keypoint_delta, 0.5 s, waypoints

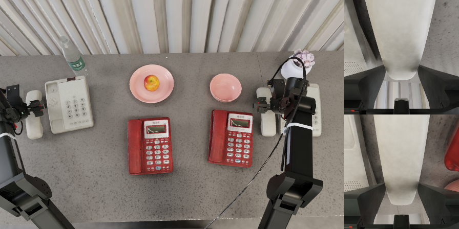R 384 833 393, -1 90 43, -100 -2 3, 52. L -545 833 378, -13 82 56, -97 1 -23, 52. Camera 892, 1 92 39, 100 -1 0

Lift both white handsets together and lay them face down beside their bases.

R496515502461501498544503496 L496516501539501506459502486
